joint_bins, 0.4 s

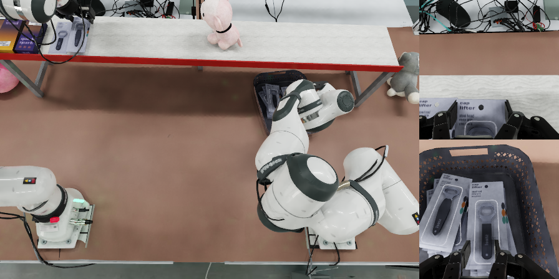R joints -65 -63 100 -158 118 131 -66, 428 -432 62, 45 10 -89, 15 -99 -4, 40. L joints 2 5 -9 -114 5 141 -8, 666 460 311, 37 -1 -93, -2 -100 0, 68. Camera -165 -25 1075, 40 -2 -92, 0 -100 2

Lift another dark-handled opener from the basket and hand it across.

127 129 127 128 126 128 129 115 128 128 128 128 130 128 126 81
